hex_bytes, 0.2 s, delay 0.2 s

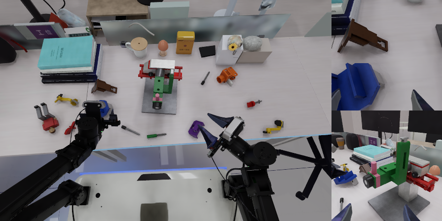R 141 545 192, -74 0 67, 67 4 74, 53. L -255 676 283, 0 49 87, 100 3 -2, 72. Camera 793, 1 92 39, 100 -1 0

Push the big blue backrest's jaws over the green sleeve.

8008008008008008006277D875183B7D869A70A2CA
